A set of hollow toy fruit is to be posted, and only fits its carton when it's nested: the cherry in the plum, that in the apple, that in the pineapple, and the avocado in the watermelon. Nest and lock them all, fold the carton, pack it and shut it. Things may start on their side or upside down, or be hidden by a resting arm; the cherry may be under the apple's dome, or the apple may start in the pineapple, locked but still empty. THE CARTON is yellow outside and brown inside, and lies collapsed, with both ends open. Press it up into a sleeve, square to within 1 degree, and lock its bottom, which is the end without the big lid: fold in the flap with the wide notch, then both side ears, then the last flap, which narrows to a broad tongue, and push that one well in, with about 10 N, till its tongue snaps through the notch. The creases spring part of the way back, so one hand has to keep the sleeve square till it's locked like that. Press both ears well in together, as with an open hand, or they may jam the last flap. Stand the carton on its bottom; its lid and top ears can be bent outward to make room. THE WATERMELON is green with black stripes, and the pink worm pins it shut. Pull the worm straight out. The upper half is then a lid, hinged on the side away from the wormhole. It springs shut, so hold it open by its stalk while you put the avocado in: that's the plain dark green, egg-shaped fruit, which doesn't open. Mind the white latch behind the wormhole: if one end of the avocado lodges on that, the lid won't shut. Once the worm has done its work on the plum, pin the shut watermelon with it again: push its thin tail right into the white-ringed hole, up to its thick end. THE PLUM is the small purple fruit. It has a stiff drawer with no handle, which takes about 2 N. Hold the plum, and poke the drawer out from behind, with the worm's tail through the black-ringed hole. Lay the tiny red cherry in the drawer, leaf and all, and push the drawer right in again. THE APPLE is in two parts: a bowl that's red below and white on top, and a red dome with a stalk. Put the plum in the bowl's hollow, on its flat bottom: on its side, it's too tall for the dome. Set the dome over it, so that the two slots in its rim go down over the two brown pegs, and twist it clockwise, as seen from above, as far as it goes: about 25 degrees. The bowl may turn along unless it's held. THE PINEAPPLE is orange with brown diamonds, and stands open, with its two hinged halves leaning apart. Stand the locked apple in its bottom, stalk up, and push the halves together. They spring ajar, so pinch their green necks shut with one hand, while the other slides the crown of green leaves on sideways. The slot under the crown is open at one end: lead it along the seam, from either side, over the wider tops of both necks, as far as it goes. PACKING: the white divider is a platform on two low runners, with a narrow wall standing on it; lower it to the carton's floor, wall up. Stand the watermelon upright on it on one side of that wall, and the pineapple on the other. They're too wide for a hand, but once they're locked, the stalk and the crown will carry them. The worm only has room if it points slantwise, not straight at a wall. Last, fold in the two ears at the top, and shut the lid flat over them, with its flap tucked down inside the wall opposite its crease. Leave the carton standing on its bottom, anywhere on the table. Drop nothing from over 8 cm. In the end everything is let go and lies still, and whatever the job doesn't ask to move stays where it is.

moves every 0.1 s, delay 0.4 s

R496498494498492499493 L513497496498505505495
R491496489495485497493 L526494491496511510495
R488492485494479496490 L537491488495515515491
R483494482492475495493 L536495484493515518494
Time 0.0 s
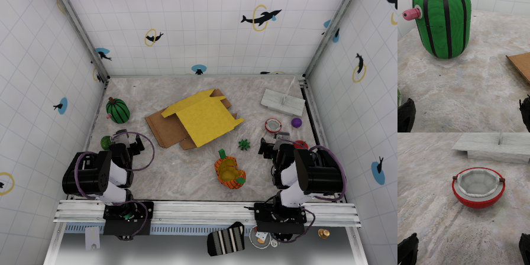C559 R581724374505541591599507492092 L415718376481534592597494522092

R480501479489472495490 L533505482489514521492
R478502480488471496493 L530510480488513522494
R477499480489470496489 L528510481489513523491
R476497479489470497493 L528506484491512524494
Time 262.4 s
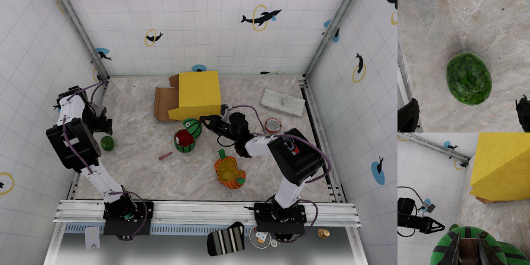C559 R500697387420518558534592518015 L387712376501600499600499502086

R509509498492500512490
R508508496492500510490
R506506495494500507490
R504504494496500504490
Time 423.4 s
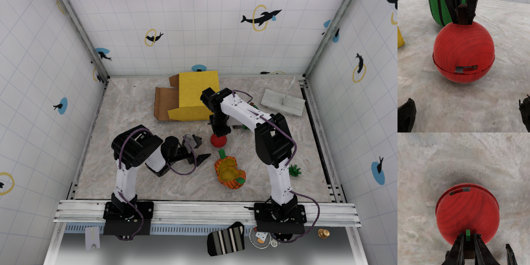C559 R520715375501600498528498404010 L504726366586530540543496410091

R505424481515496513491
R505427479515496513491
R504430477515495513491
R503432471515494514491
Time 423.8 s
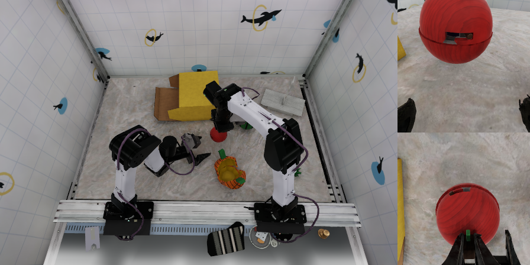C559 R520701375493599509527511404010 L504723366588526539541498409091

R503437464514493515491
R503443463513493514491
R503450458511492514491
R503456454509491514491
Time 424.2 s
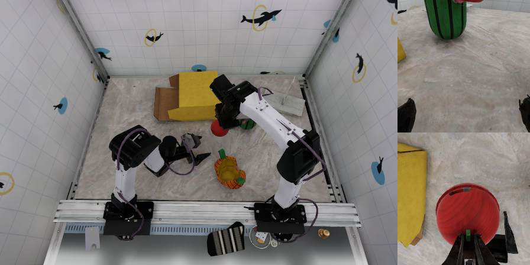C559 R521686372485597521527524407010 L505722366588525539541498409091

R503462450508490514491
R502467449508490515491
R503473449508489516491
R502477450508490516491
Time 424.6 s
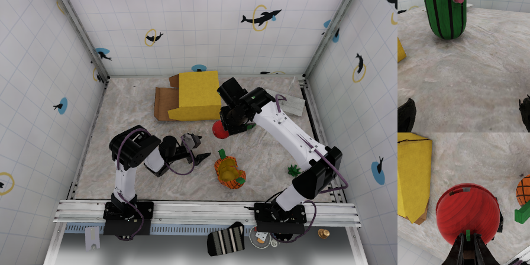C559 R523677362477594527529533410010 L505722366588525539541498409091

R500485456509491516491
R497492461510491517491
R497497466510493517491
R495500474511494518491
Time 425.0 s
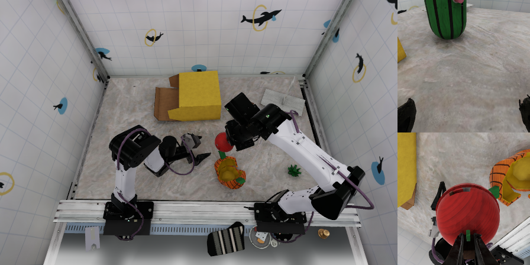C559 R525676348471592526533535412010 L505722366588525539541498409091

R491499483512496518491
R490497491513497518491
R489491497513498517491
R490486501512498516491
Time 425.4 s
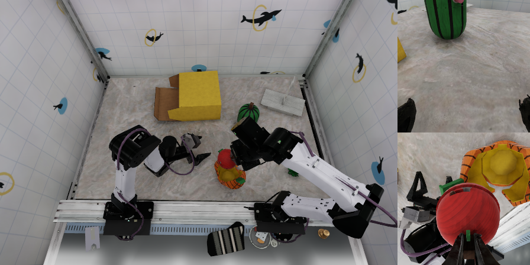C559 R528684332464590524537538415010 L505722366588525539541498409091

R490482503512498514491
R491481503511498513491
R491480502510498512491
R492479502510498512491
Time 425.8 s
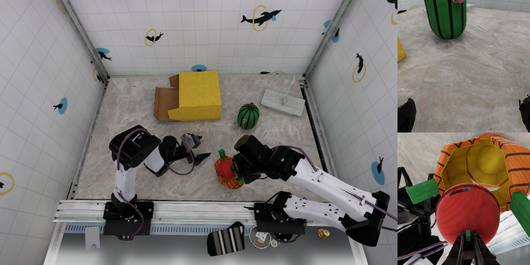C559 R529693327459588525537541417010 L505722366588525539541498409091

R492479502510497512491
R493481501509497511491
R494482500509497511491
R494480499508497510491
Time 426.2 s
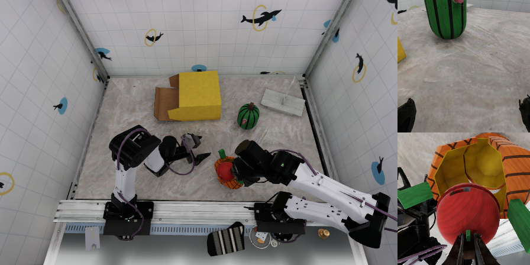C559 R529697326457586527536544418010 L505722366588525539541498409091

R494478499507497510491
R494477500507497509491
R494477500506497509491
R494477500506497509491
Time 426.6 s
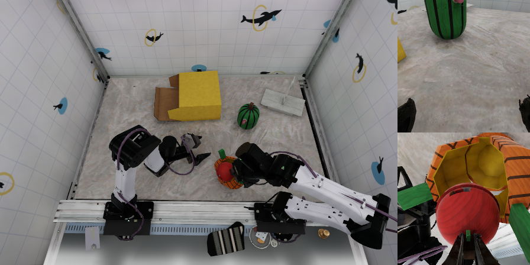C559 R528698326455585529535547419010 L505722366588525539541498409091

R494477500506497509491
R494478500506497508491
R494482500505497507491
R494486501504498505491
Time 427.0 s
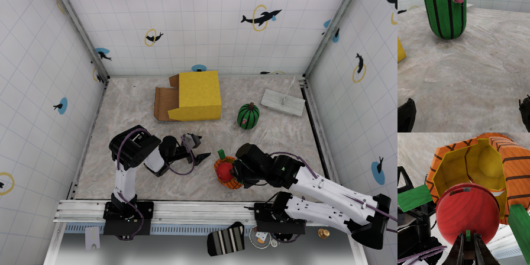C559 R528698326455584530535547419010 L505722366588525539541498409091

R495489502503498504491
R495491502502499503491
R496492502
R497495501
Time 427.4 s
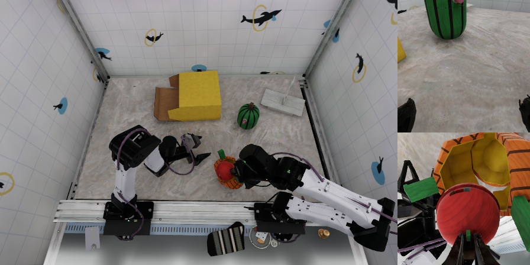C559 R528695325451581532533551421010 L505722366588525539541498409091

R499498500
hold
hold
hold
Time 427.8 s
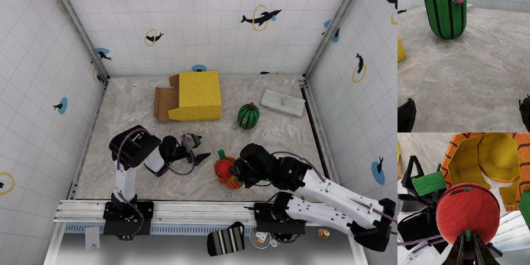C559 R527693326449579533533554422010 L505722366588525539541498409091

R501500502497497493491
R501499504493495486491
R501499505490493480491
R505508504487492475491
R511513499486492472491
R516512496485491472491
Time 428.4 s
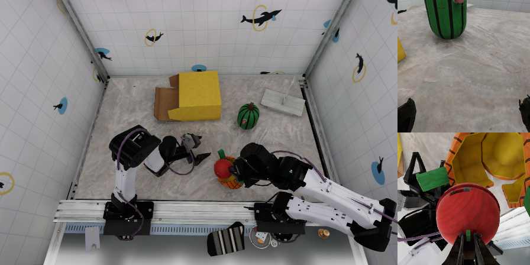C559 R526691326448579532534554423010 L505722366588525539541498409091

R517509495485492471491
R520510495484492470491
R522511494484492469491
R525512493484492468491
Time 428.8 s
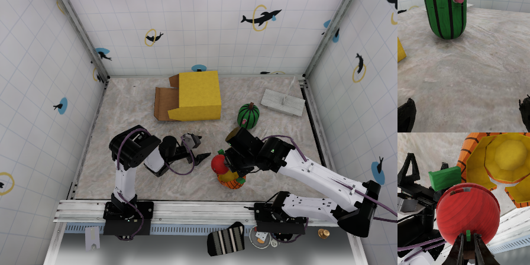C559 R522689331461589523548540422010 L505722366588526539541498409091

R525517496488494474491
R527523499491497479491
R528529498494499483491
R527534497495500485491
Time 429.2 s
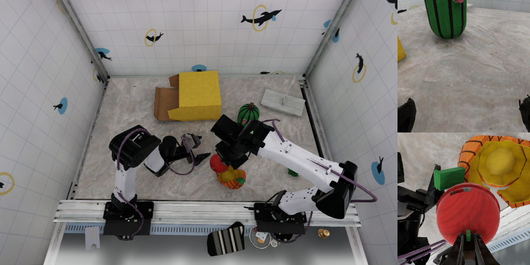C559 R519688334478597511562523425010 L504722366588526539541498409091

R526541495494501485491
R526542494494502485491
R523535496496502487491
R520529497497502489491
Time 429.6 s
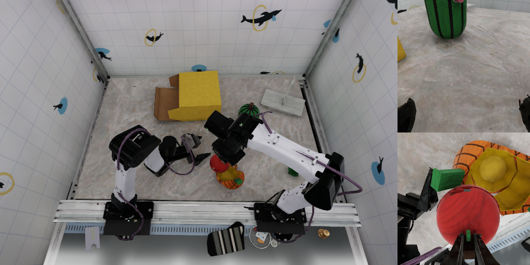C559 R519690335485599506567515427010 L504722366588526539541498409091

R521526496496502488491
R523524494496502488491
R524523493495502487491
R525524492495502487491
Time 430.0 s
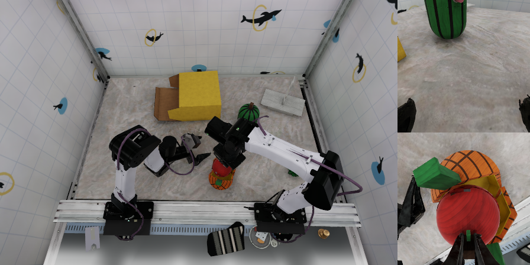C559 R522698334489599503568510427010 L504722366588526539541498409091

R525523492495502487491
R525522492495502487491
R524518492495502487491
R523516493495502488491
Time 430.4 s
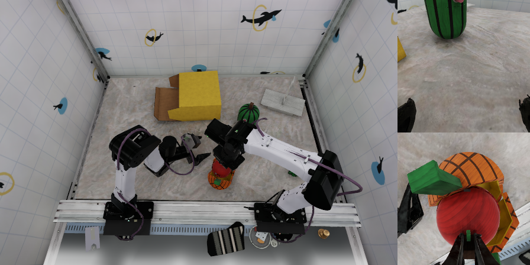C559 R522701334489599503568510427010 L504722366588526539541498409091

R523516493495502488491
R523516492495502488491
R523516492495502487491
R521513492495501489491
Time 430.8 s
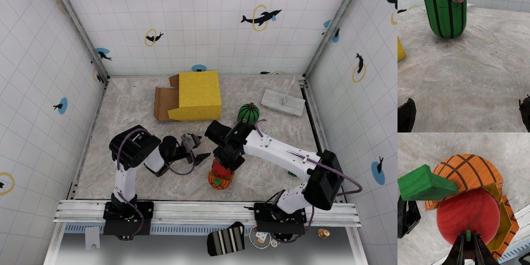C559 R522702334490599503568509427010 L504722366588526539541498409091

R517508493496501491491
R515503493497501493491
R513503493497501494491
R512502494497501495491
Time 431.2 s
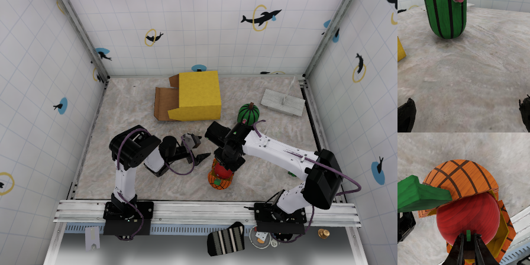C559 R524705334493600502568506427010 L504722366588526539541498409091

R508501496498500496491
R505500497
R501500498
hold
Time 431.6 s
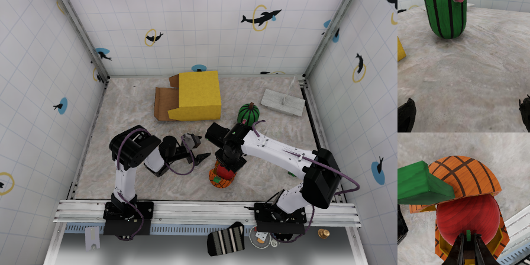C559 R526706333497600501568502426010 L504722366588526539541498409091

hold
hold
hold
R496499501500492500491
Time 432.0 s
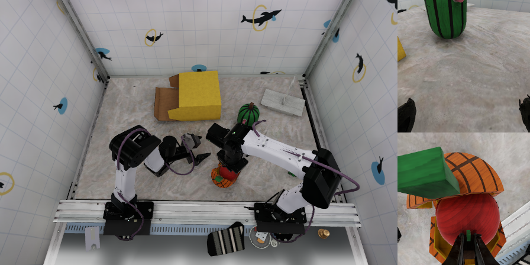C559 R528706332500600499567499426010 L504722366588526539541498409091

R493499502500485501491
R493499502500478501491
R493497503500474502491
R492495503501472503491
R491495504501471503491
R490495505502471504491
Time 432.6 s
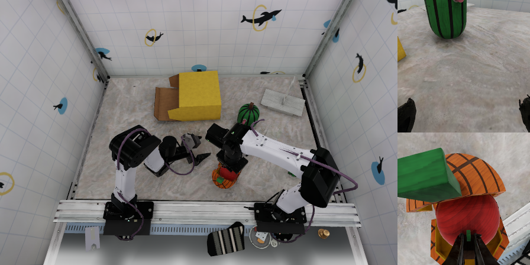C559 R528707332502600498572497430010 L504722366588526539541498409091

R490495505502470505491
R489494506502470505491
R489494506502470505491
R489495506503470505491
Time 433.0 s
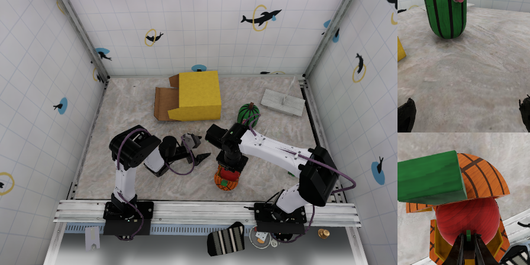C559 R529708332504600497585495447010 L504722366588526539541498409091

R489495506503470506491
R489496506503470506491
R489497506503469506491
R489500506503470506491
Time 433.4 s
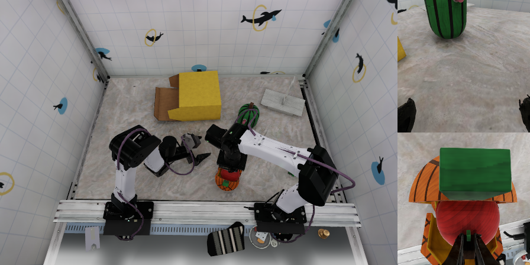C559 R529708332505600496597494475010 L504722366588526539541498409091

R489503506503471506491
R489503506503478506491
R488505506503478506491
R487506507503476506491
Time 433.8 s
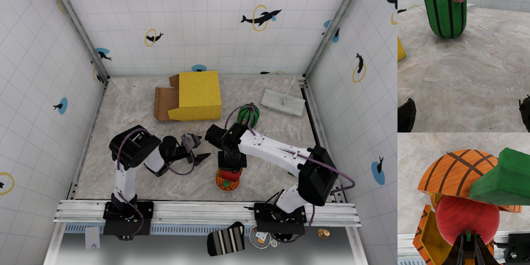C559 R529708332505600496600495498010 L504722366588526539541498409091

R487505507503480506491
R487503507503486506491
R487502507504492506491
R487501507504495506491
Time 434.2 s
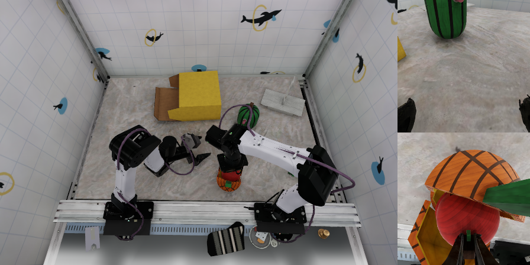C559 R529709331505600496597496523010 L504722366588526539541498409091

R487501507504496506491
R487501507504497506491
R487500507504498506491
R488499507503499506491
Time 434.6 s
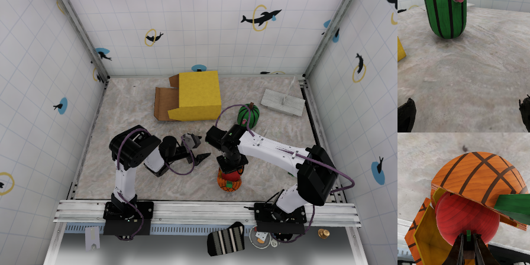C559 R530710331506600495594496535010 L504722366588526539541498409091

R491499505502500505491
R494499504501500503491
R495498503501500503491
R496498502
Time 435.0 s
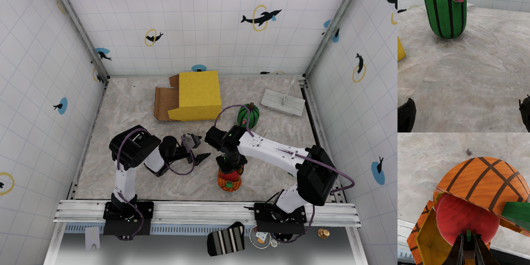C559 R528711332504600497593497537010 L504722366588526539541498409091

R496498502
R496499502
R497499501
R497499501
R498499500
R499499499
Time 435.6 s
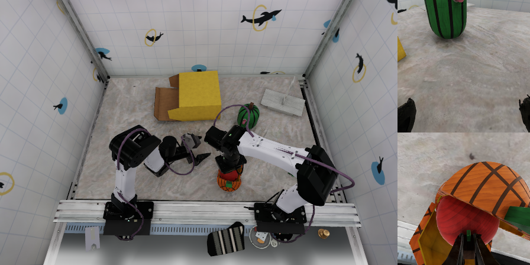C559 R528711332503600498592498538010 L504722366588526539541498409091

R499499499
hold
R500499498500498501491
R500500497501496501491
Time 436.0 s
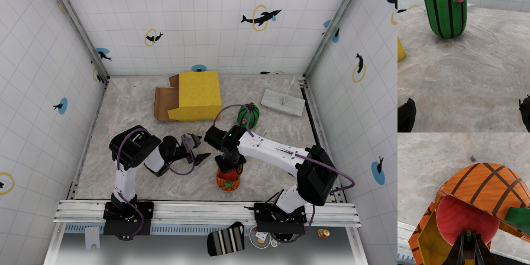C559 R527711333502600498592499538010 L504722366588526539541498409091

R501503496501494502491
R502505496501492501491
R501507496500489501491
R501508497500488500491
R502508496500489499491
R504508495499491498491
R504507494499494498491
